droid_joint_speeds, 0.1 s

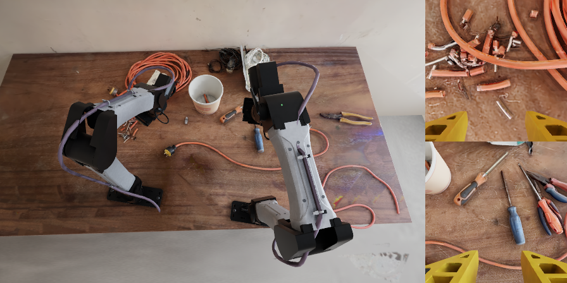R joints 20 74 82 -73 9 18, 277 -156 254, 45 -1 -89, 0 -100 1, 33. L joints -12 98 58 -45 -32 -78, 315 257 57, 19 51 -84, 93 -37 -2, 45. Camera -46 -70 826, 35 5 -94, 16 -99 0

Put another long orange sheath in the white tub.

[0.00, 0.00, 0.00, 0.00, 0.00, 0.00, 0.64, 0.00, 0.00, 0.01, 0.00, 0.00, 0.00, 0.51]
